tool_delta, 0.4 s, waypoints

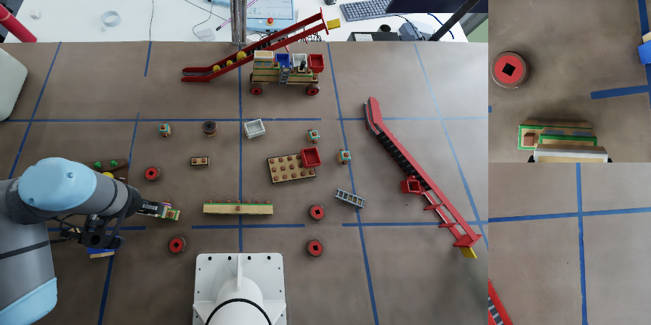R 802 486 271, -10 100 0, 100 10 -1, 88. L -273 602 62, 0 100 -2, -99 0 16, 63. Camera 699, 1 95 32, 100 -1 0

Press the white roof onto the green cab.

L500498506500501499460
